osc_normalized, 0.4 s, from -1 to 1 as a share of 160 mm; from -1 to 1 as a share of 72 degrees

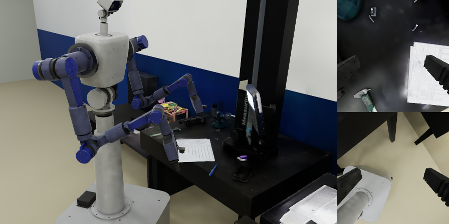R 469 -201 121, 28 11 -95, 35 -94 0, 82. L 434 412 129, 29 14 -95, 43 -90 0, 82. Base. Camera 849 -1412 845, -31 89 -34, 94 33 0

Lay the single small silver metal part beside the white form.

[0.000, 0.000, 0.000, 0.000, 0.000, 0.000, -1.00, 0.025, -0.018, -0.036, -0.006, 0.017, -0.030, -0.03, 0.002, -0.002, 0.000]
